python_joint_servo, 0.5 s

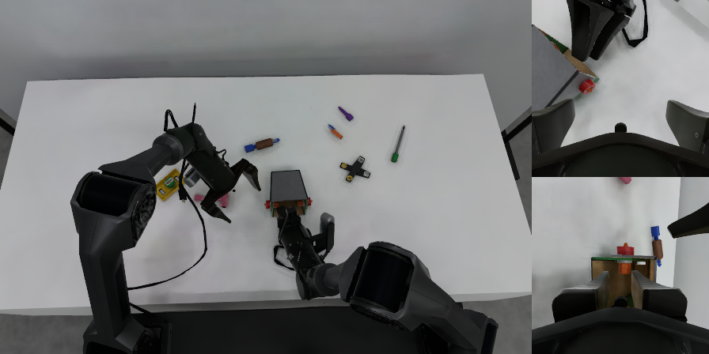R joints 59 132 -46 54 -48 88, 285 13 55, 79 28 -55, 57 3 82, 23. L joints -16 126 -78 -32 62 -44, 310 113 92, -32 -42 -85, -75 66 -4, 98. Camera 20 38 954, 38 2 -93, -1 -100 -2
right.servo_j([1.036, 2.300, -0.809, 0.943, -0.842, 1.540])
right.gripper.move(0.023)
left.servo_j([-0.282, 2.205, -1.365, -0.562, 1.085, -0.762])
left.gripper.move(0.098)

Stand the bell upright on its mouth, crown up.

right.servo_j([1.036, 2.299, -0.809, 0.946, -0.842, 1.540])
right.gripper.move(0.022)
left.servo_j([-0.429, 2.234, -1.569, -0.262, 1.119, -0.765])
left.gripper.move(0.099)
